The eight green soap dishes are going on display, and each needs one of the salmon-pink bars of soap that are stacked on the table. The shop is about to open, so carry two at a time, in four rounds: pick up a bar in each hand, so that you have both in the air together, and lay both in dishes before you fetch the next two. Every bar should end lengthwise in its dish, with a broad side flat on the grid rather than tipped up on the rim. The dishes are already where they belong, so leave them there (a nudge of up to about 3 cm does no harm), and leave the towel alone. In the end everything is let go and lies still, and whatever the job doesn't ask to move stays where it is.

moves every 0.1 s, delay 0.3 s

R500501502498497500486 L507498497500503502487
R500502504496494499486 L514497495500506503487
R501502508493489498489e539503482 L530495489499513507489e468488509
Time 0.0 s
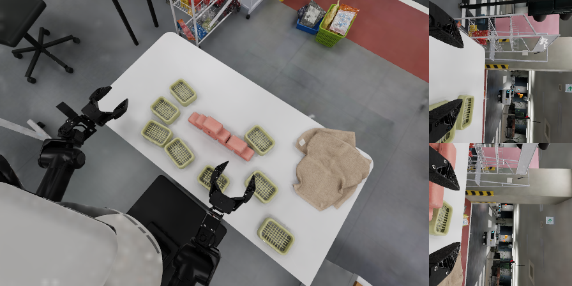C573 R525667283551495586586495449093e456646154 L404680364560506580580498440092e366649231

R500503512489484498495e555504478 L543496484498518510495e456483516
R498500516488480496500 L552495479499523512500
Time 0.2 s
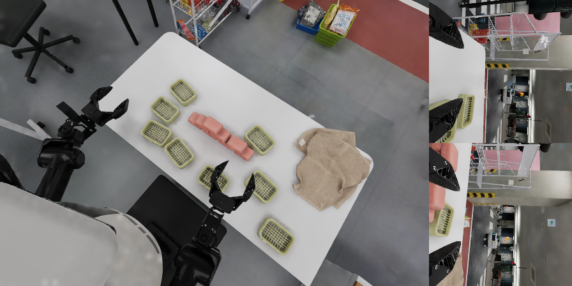C573 R525668284548497588587494452087e458646153 L405679364562507578579499438088e365648231

R498499517488479497500 L554496478499523512500
R502501516488480497500e557502501 L554496479499523512500e471487535
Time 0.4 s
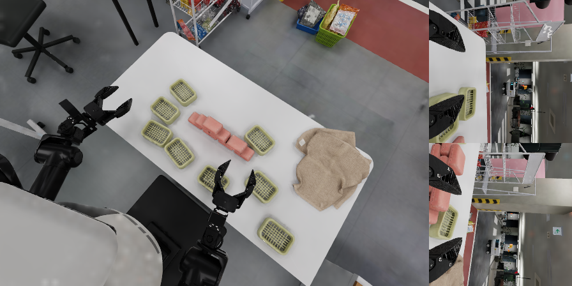C573 R525670285540504592591491460079e465647149 L412679362568512572572502431080e359646233

R503499516488480496500e559500507 L554495479499523512500e475488542
R501502516487479496500 L554496478499524513500
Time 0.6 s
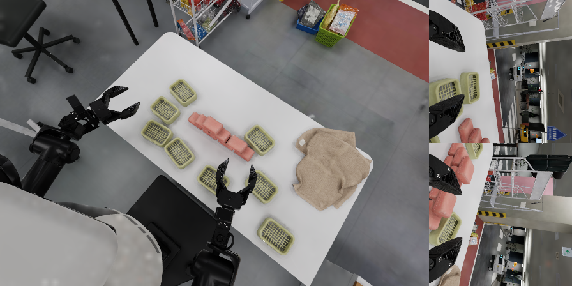C573 R524671289525512596596487476079e476648147 L422678357578519560560507420080e352643238

R502500517488480496500 L554495479499524512500
R503501517488480496500 L554494480499523512500
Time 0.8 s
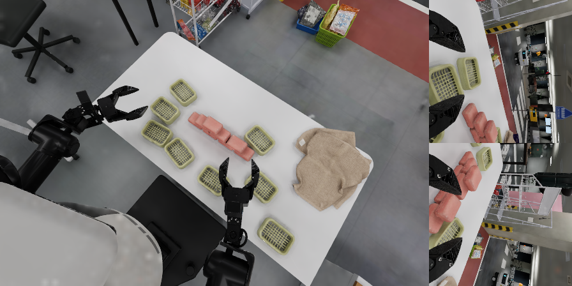C573 R524673292511522597598484492079e487648147 L433678353584526547546511412080e347641245

R502503517488480497500 L554495480500523512500
R503504517488480497500 L554494480500524511500
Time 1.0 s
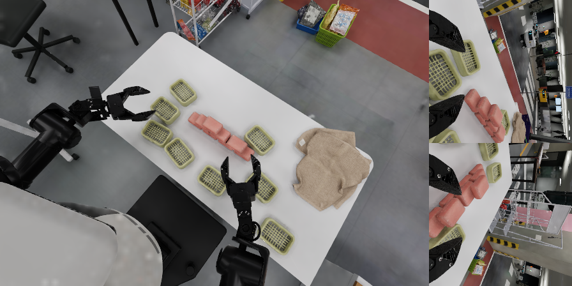C573 R523674295497531595598482509079e498648151 L443678349588535532529513405080e344639254

R502505517487480497500 L553496480499523511500
R502506517487480497500 L553497481499523512500
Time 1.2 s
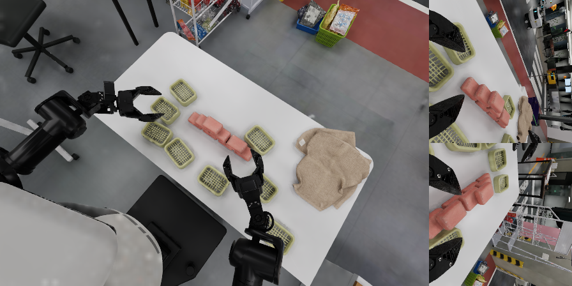C573 R523675298483540590595482526079e509647157 L454677345588544517513513402080e344638266

R502505518487480496500 L553497481500523512500
R504507517487480496500 L553497482500523512500
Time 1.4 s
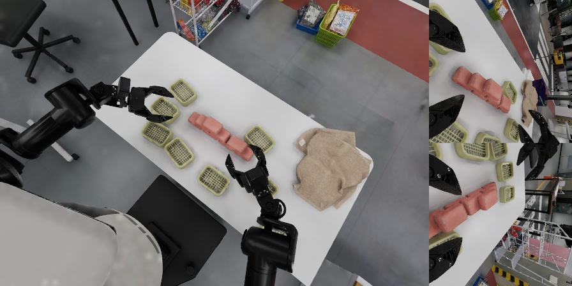C573 R523677300471549582590484541079e519645164 L464676340586551502495512401080e348637279

R503507517487480497500 L553498481499523512500
R503509515488483497500 L548498484500520510500
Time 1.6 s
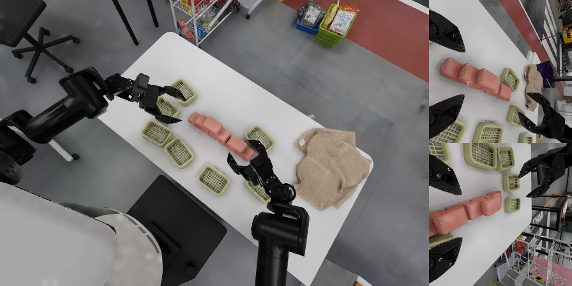C573 R522678303460557572582488556079e527642174 L475676336581558487478510403080e356636292

R502508514490485497500 L541499486500516508500
R502508509494490498500 L527501491499511506500
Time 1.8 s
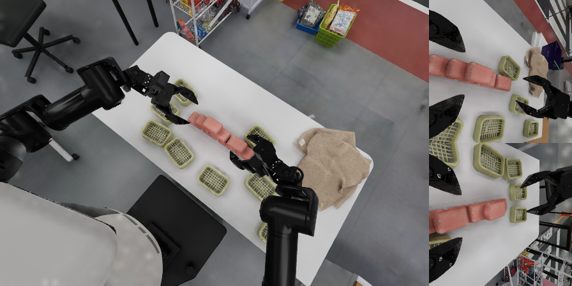C573 R522680306451564559572492569079e532638185 L485676332572565474461506408080e367634302

R502507506497495499500 L518502494500507504500
R501506501 L508502499500503502500
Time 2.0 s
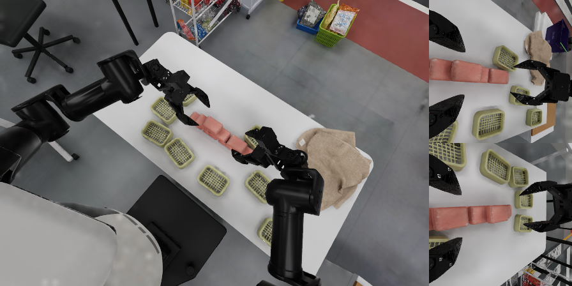C573 R522682309446569547563497577079e535634195 L494676329563569465449503414080e379632308

R500502501 L503501499
hold
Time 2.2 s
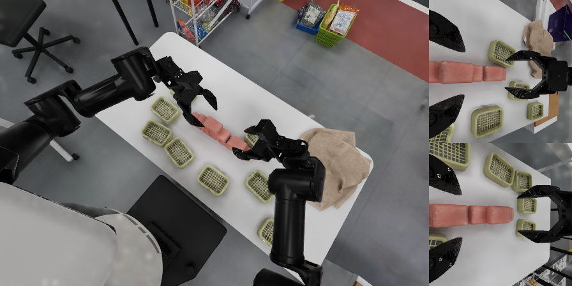C573 R523683310444571541558499581079e536631201 L499676327558571460443500418080e387631311

hold
hold
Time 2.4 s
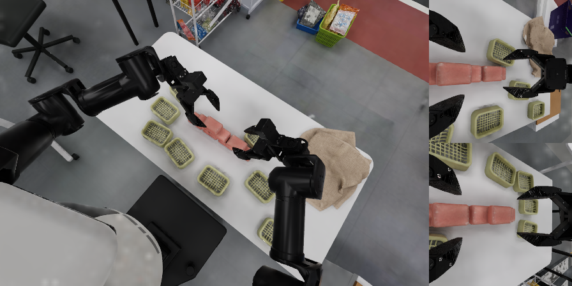C573 R523684311443572540558500582079e535631202 L500677327556572459441500419080e389630312

hold
R500505499 L499504498
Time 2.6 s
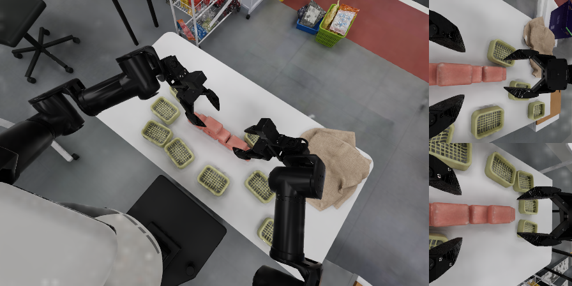C573 R523684311443572540558500582079e535631203 L500677327556572459441500419080e389630312

R500509498 L499509498
R500517497 L498518499
R500522498499501500500 L498523499500499500500
R500523498 L497523499
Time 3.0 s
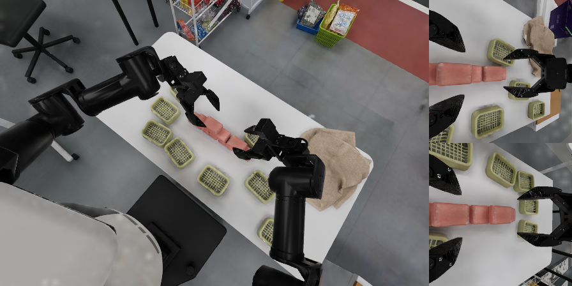C573 R523685311443572540557500582079e535631203 L500677327556572459441500419080e389631311

R500519499 L498520499
R500515499 L499516500
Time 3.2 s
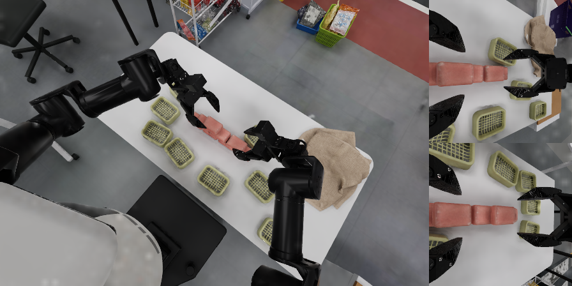C573 R523689310443572540557500582079e535632203 L500681327557572459441500419080e389632311

R500512499 L499513500
R500508500 L499509500
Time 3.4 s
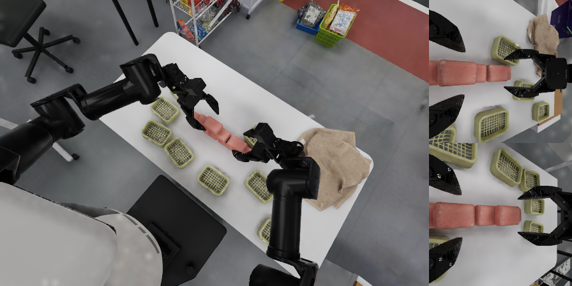C573 R523693310443572540558500582079e534633203 L499685326557572459442500419080e389633310

R500506500 L500506500
R500503500500501500460 L500503500501500500460
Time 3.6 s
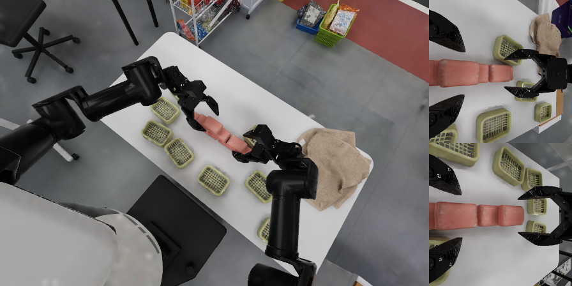C573 R523695310443572540558500582079e533633204 L499688326557572459442500419080e389634309

R500502500500501500460 L500502500501500500460
R500501500500500500466 L500501500500500500466
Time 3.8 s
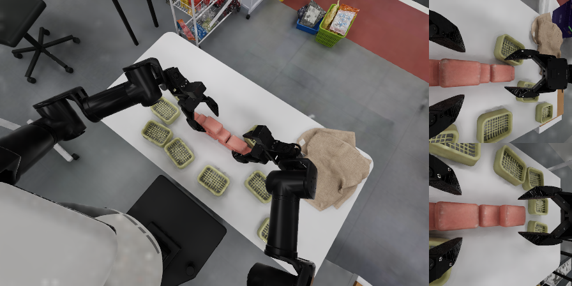C573 R523697310443572540558500582079e533633204 L499689326557572459442500419080e389634309

R501501500500500500485 L499501500500500500485
R501501500500500500485 L499501500500499501486
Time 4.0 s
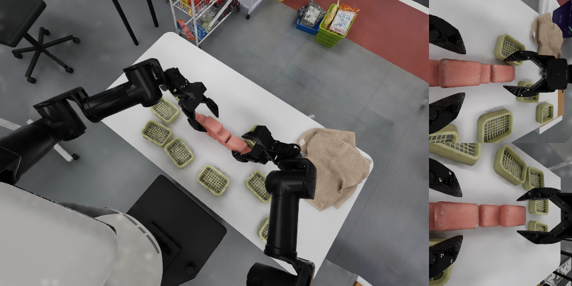C573 R523697310443572540558500581063e533633204 L499689326557572459442500419063e389634309

R501501500500501500485 L499501500500499501486
L499501500500500500486
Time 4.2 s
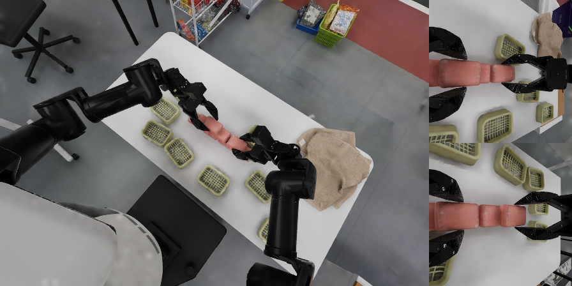C573 R523697310443572540558500581054e532633204 L499689326557572459442500419053e389634309

R500493500 L499493501
R500485500 L498485501
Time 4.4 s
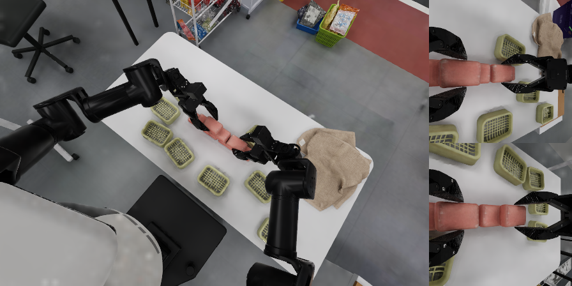C573 R523697310443572540558500581054e532633204 L499689326557572460442500419053e389634308

R496467495 L480482511
R492455490 L462483520501502499490
